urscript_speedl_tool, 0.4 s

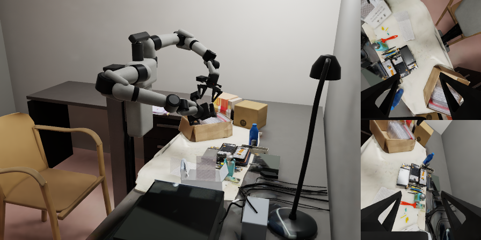R 127 563 1560, 51 58 64, 85 -46 -25, 89. L 142 540 1816, -30 91 -28, -67 1 74, 89. Camera 846, 0 34 94, 100 0 0

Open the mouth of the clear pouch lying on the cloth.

speedl(in_tool([-0.113, -0.119, 0.005, 0.00, -0.27, 0.66]), a=5) # right
rq_move(2) # right
speedl(in_tool([0.000, 0.000, 0.000, 0.00, 0.00, 0.00]), a=5) # left
rq_move(2) # left
